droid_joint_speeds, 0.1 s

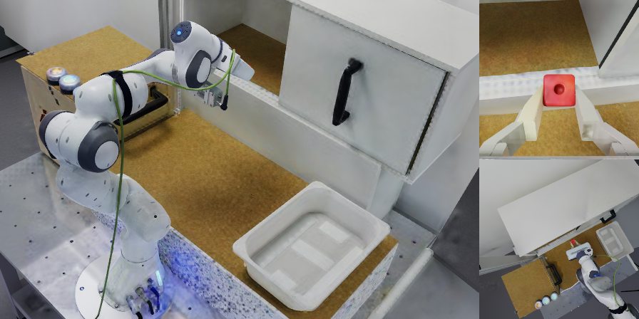R joints -5 -37 13 -137 -6 149 63, 516 68 537, 76 -6 -64, -8 -100 -1, 34. Camera -610 -876 1437, 58 48 -66, 68 -73 6

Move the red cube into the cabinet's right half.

[0.17, -0.22, -0.70, -0.07, 0.09, -0.04, -0.71, 1.00]
